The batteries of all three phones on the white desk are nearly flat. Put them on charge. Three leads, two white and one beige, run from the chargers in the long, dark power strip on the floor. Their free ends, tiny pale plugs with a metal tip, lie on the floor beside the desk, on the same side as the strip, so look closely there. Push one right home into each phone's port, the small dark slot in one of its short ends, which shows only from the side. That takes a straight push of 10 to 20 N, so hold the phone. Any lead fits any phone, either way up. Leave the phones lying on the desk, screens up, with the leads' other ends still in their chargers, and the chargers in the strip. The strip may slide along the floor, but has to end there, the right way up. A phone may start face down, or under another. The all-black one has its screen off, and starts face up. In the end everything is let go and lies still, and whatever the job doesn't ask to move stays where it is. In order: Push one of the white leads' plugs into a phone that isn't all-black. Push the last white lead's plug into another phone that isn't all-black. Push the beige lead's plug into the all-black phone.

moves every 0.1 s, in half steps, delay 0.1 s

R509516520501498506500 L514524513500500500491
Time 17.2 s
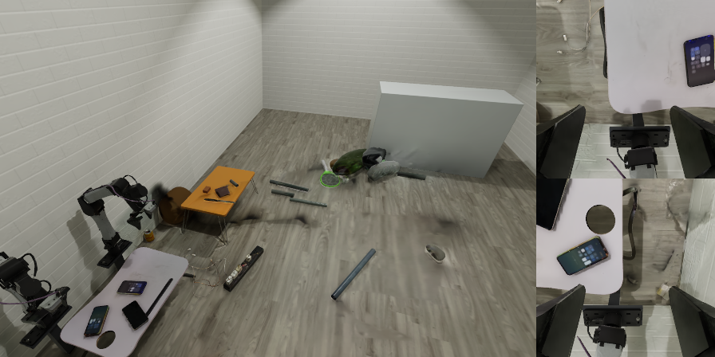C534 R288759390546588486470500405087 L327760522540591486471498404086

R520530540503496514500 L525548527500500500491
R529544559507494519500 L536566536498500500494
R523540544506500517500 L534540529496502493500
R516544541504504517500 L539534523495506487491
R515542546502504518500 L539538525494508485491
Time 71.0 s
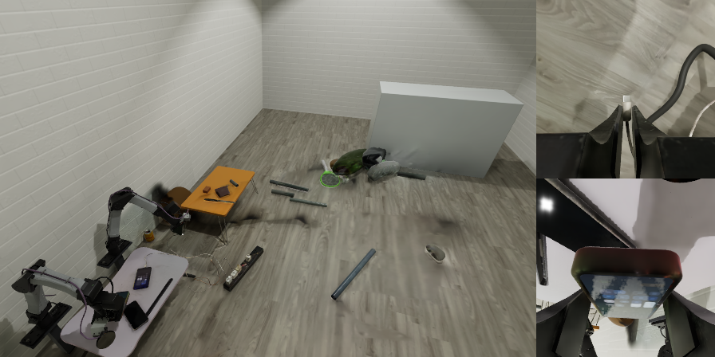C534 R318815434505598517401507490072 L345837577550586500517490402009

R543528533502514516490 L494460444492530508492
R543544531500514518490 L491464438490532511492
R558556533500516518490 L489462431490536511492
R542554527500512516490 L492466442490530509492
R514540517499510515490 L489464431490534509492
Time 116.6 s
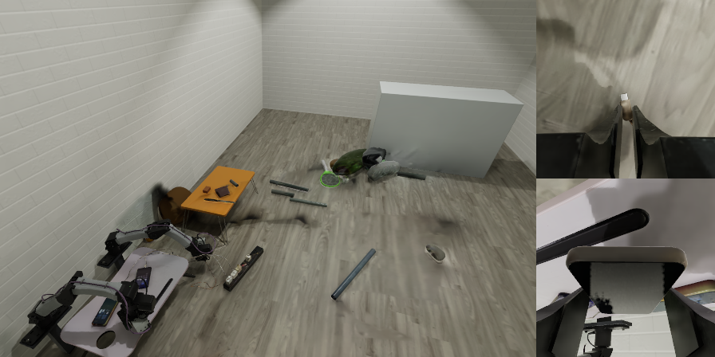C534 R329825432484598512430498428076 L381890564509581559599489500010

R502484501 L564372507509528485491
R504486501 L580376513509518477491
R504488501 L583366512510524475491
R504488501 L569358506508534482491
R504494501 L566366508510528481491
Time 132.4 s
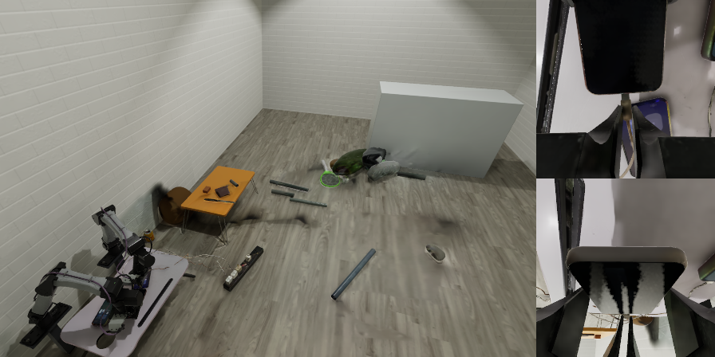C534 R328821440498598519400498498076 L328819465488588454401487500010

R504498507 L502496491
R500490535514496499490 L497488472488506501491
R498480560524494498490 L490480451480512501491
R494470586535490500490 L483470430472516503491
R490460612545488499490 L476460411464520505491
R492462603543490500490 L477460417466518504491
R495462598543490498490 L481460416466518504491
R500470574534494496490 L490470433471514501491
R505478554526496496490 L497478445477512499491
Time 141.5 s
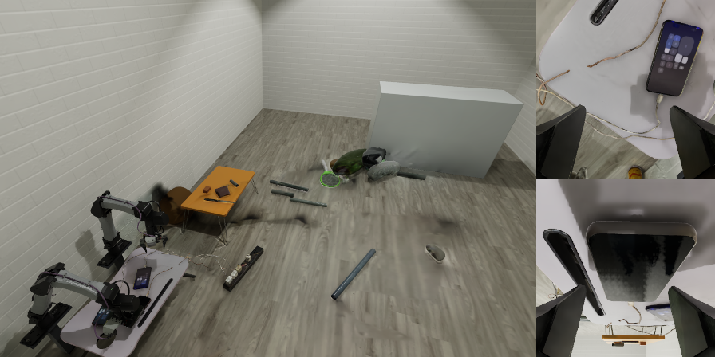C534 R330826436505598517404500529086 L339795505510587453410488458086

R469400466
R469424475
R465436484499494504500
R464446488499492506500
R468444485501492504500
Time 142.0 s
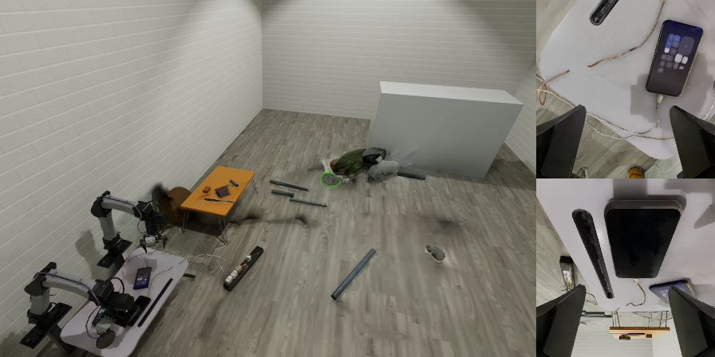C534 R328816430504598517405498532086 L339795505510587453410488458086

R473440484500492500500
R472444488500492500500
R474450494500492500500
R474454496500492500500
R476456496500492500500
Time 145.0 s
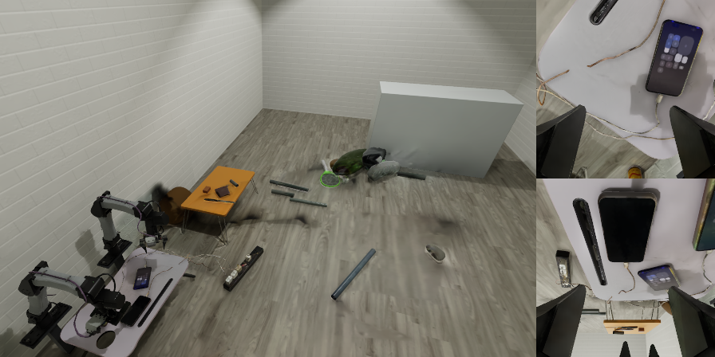C534 R324805427504598517404498529086 L339795505510588453410488458086

R502504500
R502504500
R502504500
R502504500
R502504500
R502504500
done
